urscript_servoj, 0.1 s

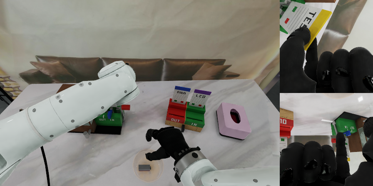R joints -23 -40 -30 -122 11 49 -47, 369 -48 159, 5 71 -71, -100 6 0, 39, tips -12 -132 188, -2 -182 183, -8 -135 90, 7 -131 85, 13 -128 73. L joints 33 -74 -23 -78 86 2 -61, 593 95 227, -2 45 -89, 100 2 -1, 0, tips -12 154 173, -15 157 163, -19 137 89, -7 134 78, 6 123 69. Camera 169 -13 617, 71 0 -70, -1 -100 -1
servoj([-0.4083, -0.6910, -0.5260, -2.1349, 0.1911, 0.8479, -0.8286]) # right
rq_move(147) # right
set_thumb([-0.012, -0.132, 0.188]) # right
set_index([-0.002, -0.182, 0.183]) # right
set_middle([-0.008, -0.135, 0.090]) # right
set_ring([0.007, -0.131, 0.085]) # right
set_little([0.013, -0.128, 0.073]) # right
servoj([0.5752, -1.2874, -0.4053, -1.3625, 1.5068, 0.0436, -1.0655]) # left
rq_move(255) # left
set_thumb([-0.012, 0.154, 0.173]) # left
set_index([-0.015, 0.157, 0.163]) # left
set_middle([-0.019, 0.137, 0.089]) # left
set_ring([-0.007, 0.134, 0.078]) # left
set_little([0.006, 0.123, 0.069]) # left

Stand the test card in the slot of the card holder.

rq_move(137) # right
set_thumb([-0.011, -0.133, 0.187]) # right
servoj([0.5886, -1.2928, -0.3975, -1.3490, 1.5168, 0.0562, -1.0516]) # left
set_thumb([-0.012, 0.153, 0.174]) # left
set_ring([-0.007, 0.134, 0.077]) # left
